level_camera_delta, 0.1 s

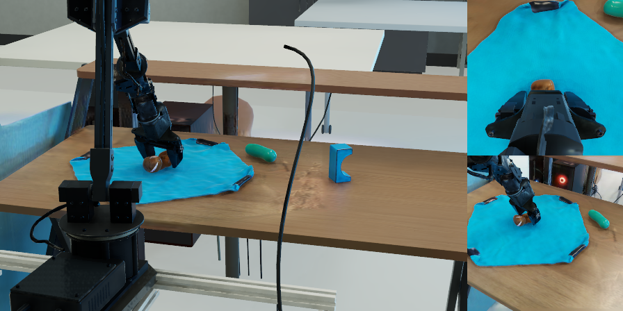R -128 429 1252, 20 90 39, 87 2 -50, 50. Camera 453, 0 32 95, 100 0 0

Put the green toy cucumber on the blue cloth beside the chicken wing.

R497490498499499500501
